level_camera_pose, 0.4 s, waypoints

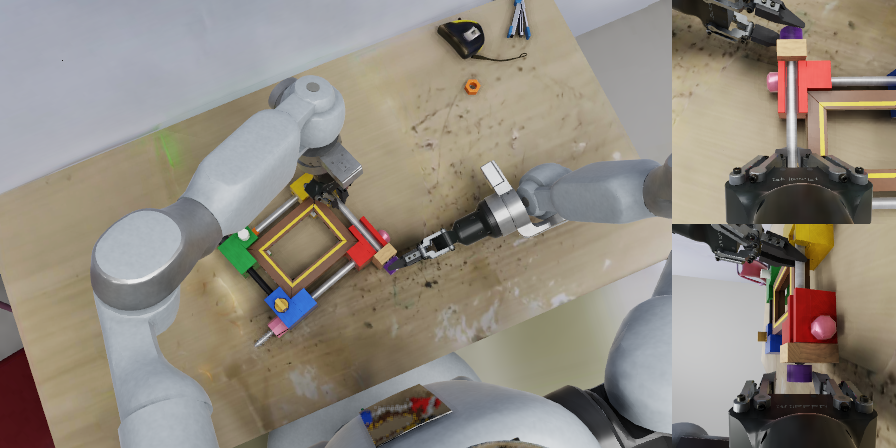R 105 1188 190, -88 25 -40, 19 97 17, 43. L 7 1193 303, 17 97 -20, -76 0 -65, 13. Camera 1239, 0 98 22, 100 0 0
R526797297412525460519597517043 L502798326517597480424500435013

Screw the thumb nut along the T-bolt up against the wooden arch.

R525796297419548466538587532043 L502798326517597480424500435000
